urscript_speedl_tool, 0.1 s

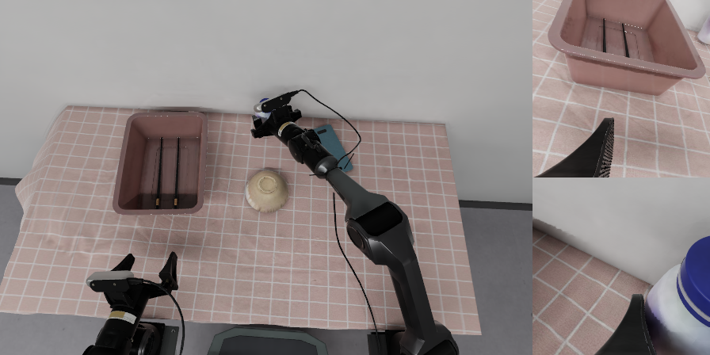R 12 790 539, -41 53 74, 88 0 48, 62. L -244 747 125, 13 42 90, 97 -24 -2, 100. Camera 877, 2 92 40, 100 -2 0

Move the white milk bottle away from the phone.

speedl(in_tool([-0.024, 0.005, 0.017, 0.00, 0.00, 0.00]), a=5) # right
rq_move(140) # right
speedl(in_tool([0.000, 0.000, 0.000, 0.00, 0.00, 0.00]), a=5) # left
rq_move(0) # left
